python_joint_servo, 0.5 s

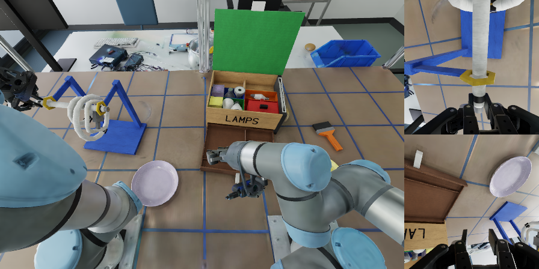R joints 114 -121 146 -156 -78 -169, 268 -32 248, 49 46 -74, -39 87 29, 38. L joints -41 -77 -116 -58 79 -217, 445 603 296, 36 12 -93, -93 13 -34, 19. Camera 1 -5 750, 55 3 -83, 1 -100 -2
right.servo_j([1.994, -2.115, 2.556, -2.724, -1.358, -2.946])
right.gripper.move(0.038)
left.servo_j([-0.710, -1.335, -2.021, -1.005, 1.373, -3.792])
left.gripper.move(0.019)

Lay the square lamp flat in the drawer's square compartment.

left.servo_j([-0.661, -1.396, -1.968, -1.004, 1.357, -3.744])
left.gripper.move(0.000)
